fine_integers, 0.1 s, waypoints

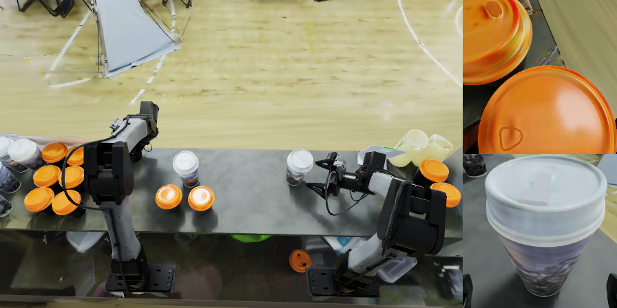R 324 -255 96, 43 82 -37, 88 -47 -2, 97. L 452 425 82, 21 65 -73, 95 -31 -1, 93. Camera -134 10 890, 56 3 -83, 2 -100 -2
32443,-25510,9621,-18956,-11232,-12690,9736,45162,42538,8179,-20923,-15053,-8135,9338

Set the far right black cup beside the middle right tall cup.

32443,-25510,9620,-19029,-11191,-12636,9820,45173,42538,8184,-20915,-15068,-8179,9474
